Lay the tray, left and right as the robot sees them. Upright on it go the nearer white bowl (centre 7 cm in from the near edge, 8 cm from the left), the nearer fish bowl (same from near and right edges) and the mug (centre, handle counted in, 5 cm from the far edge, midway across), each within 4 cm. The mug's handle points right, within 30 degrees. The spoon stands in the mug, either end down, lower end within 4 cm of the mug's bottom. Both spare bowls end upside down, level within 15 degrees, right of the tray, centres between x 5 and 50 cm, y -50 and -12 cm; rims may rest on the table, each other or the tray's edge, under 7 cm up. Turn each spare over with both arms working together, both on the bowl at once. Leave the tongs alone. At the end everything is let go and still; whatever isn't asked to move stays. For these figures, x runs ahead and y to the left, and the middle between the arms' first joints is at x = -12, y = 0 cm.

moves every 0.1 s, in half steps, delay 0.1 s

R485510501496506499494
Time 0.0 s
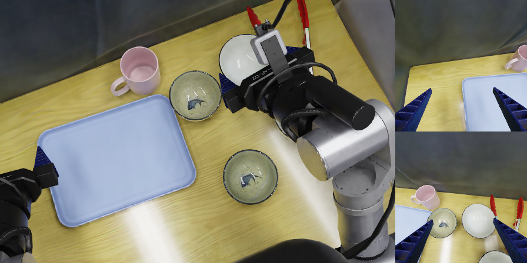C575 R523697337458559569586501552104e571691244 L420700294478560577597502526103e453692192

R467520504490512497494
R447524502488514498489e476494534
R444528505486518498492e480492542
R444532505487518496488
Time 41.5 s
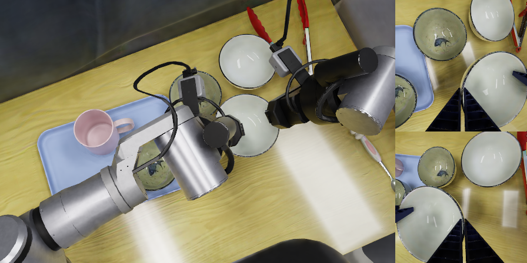C575 R537724321457588522581526553006e617656269 L512724311518591538595474516007e445658249

hold
hold
R499500502500498500525
R499500502500498500525
R503502499501500498517 L501496503
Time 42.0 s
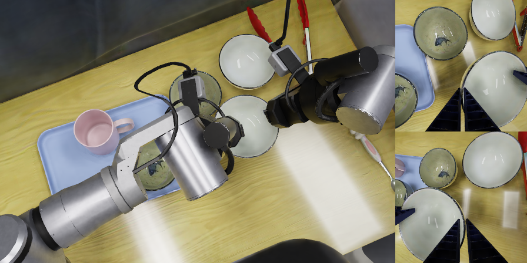C575 R537724322456587522580526554020e616656269 L512725310518591538595475516007e445658250

R503504497 L501496504
R503504497 L501496503
R503504497
R501504496
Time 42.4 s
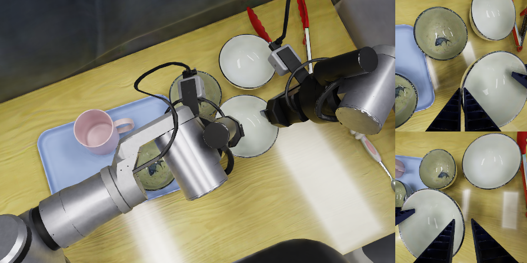C575 R537724322457587523580526554029e617656269 L512725310518591538595474516007e445657250

R508488494
R514474494
R518460495
R520458490
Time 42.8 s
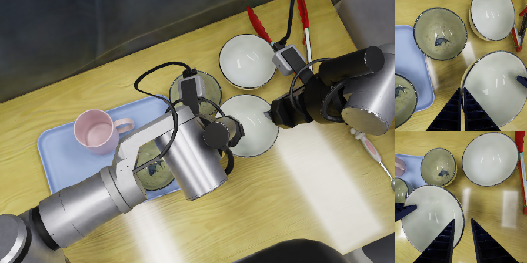C575 R539720321457588522580526554029e618654269 L512725310518591538595474516007e445657249

R506476496504496499500 L481496494
R492498499507490498500 L462492488
R480508498509486499500 L447492481
R475508498513484498500 L445490476498498499493
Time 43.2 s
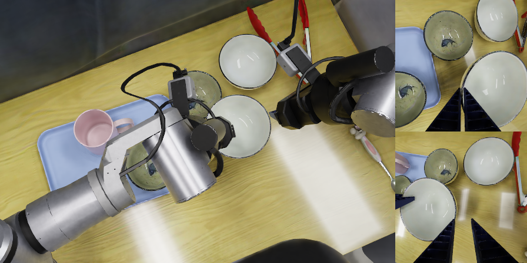C575 R539717320457587523578523558029e620651268 L507723309518591538595474516007e440657248

R472508497513482498500 L438490476
R470508497511482497500 L440490477
R471510499513482498500 L440492477
R471510499513482498500 L440492477
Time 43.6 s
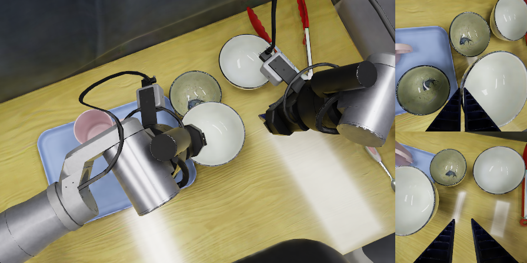C575 R534719319456586525570515569029e618654269 L494721305518591538595474518007e428655242

R472510497514482496505 L438494476
R472508497514482496505 L440494477
R470508495511482497500 L440496477
R471508499513482498500 L440496477500498500494
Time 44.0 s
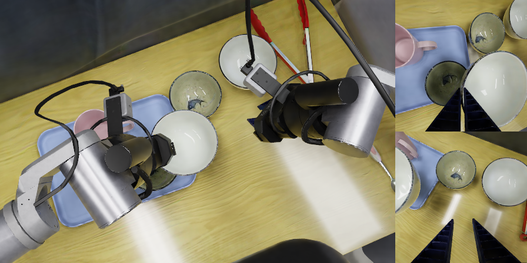C575 R529722319455585528561506579034e615657270 L480719300518591538595474517007e418653234

R471510499513482498500 L438500476e463500450
R472510497513482498500 L440500477e466502449
R472508497513482498500 L439502474
R472510497511482497500 L438502476
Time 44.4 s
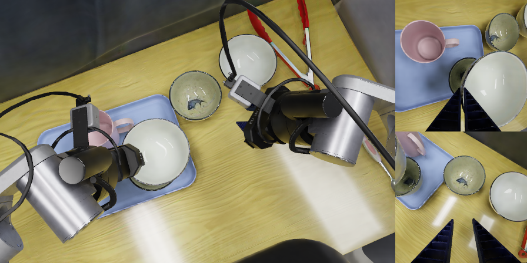C575 R523724319453583530550497587034e613660271 L467718296517591538595474518007e410651224

R471510499513482498500 L438504476
R473510500514484496500e484520499 L438506478
R473510498512484495505 L438506476500498500493
R473510498511482497505 L437508475
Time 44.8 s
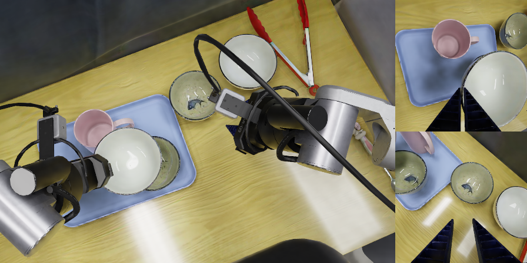C575 R518726318451581532538487592035e609663271 L454718291517591538595474518007e404647214

R475510500513482498500 L438510476
R473510500513482498500 L436512477e488492454
R472510497513482498500 L434514477498496499493e489494455
R473510500514484496500 L434516477
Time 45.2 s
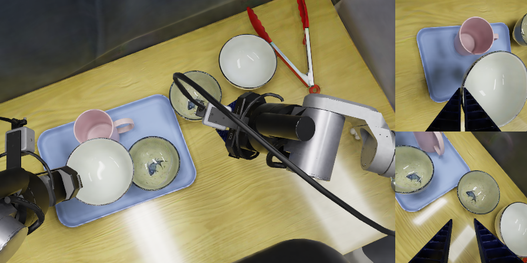C575 R512729318448579532525478594038e607665272 L441720287517591539595474518007e400644205

R475512498512484495500 L440526478
R475510498511484497500 L445536480
R487504500506492500500 L465546485
R496500501 L480550491
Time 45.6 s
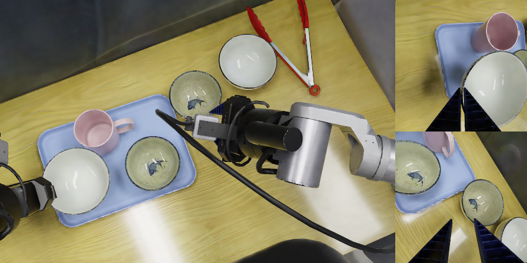C575 R508731317447578533514469594038e604667273 L430725283517591539595474519007e399642199

L494534492
L496530494
L499532497
L500534494
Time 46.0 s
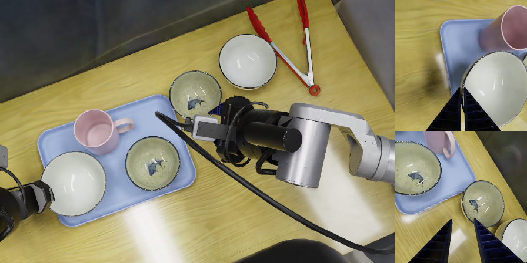C575 R507731317446578533514469594038e604667273 L428732283517591539595474519007e399645198

L499522496
L499518496
L499520496
L499520496
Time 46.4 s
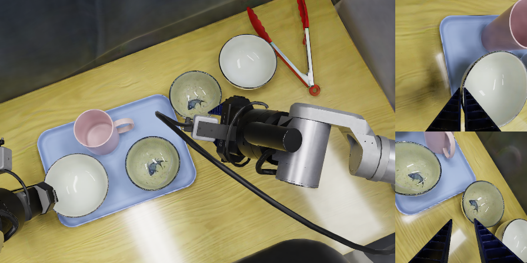C575 R507731317446578533514469594038e604667273 L429735283517591539595474519007e400648198

L499518496
L499516496
L499516496
L499516496
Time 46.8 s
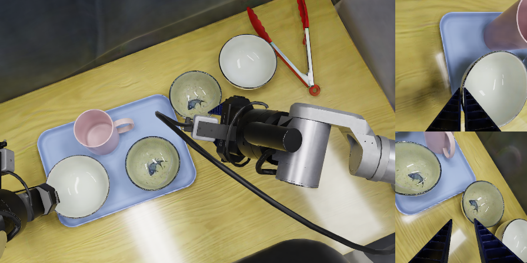C575 R507731317446578533514469594038e604667273 L429738283517591539595474519007e401649199

L499514496
L499510496
L499506496
L499504496
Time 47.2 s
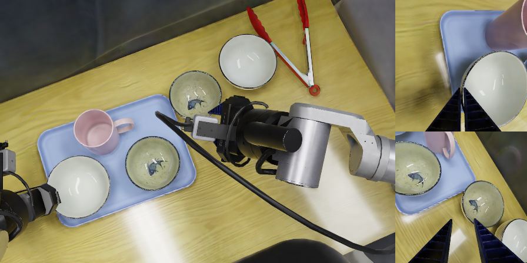C575 R507731318446578533514469594038e604667273 L429740283517591539595474520007e401650199

L499504496
L499504497
hold
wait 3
R492512506 L500500500500500500523
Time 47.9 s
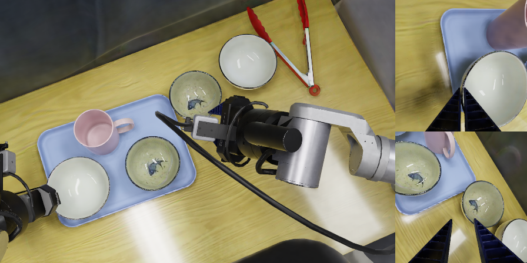C575 R507731318446578533514469594038e603667273 L428740282517591538595474520007e401650199

R482526511 L500500500500498500523
R475536513 L497480491500500500517
R474538515 L495460484
R477534514 L501442490504506501506
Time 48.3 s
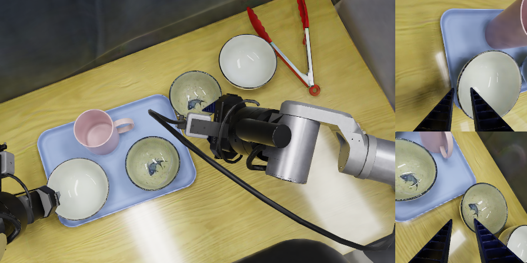C575 R504736321446577534514469594038e600670273 L428737281517591538595474520029e400648198

R479532512 L513434498506514500506
R484526510 L515444500506514500500
R485524508 L519446512508516502509
R482526509 L529442520510524501509
